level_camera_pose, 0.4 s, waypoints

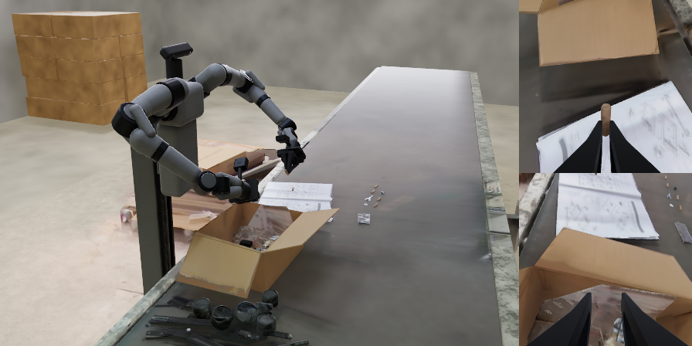R -17 658 1582, 40 51 76, 92 -29 -28, 24. L 109 674 1873, -20 53 -82, -88 28 40, 6. Camera 839, 0 34 94, 100 0 0
R496664646540551576592471472024 L527669718480553418412528540006

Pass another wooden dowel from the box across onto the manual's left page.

R488673631526577558595489471025 L534676743492583445407513534000
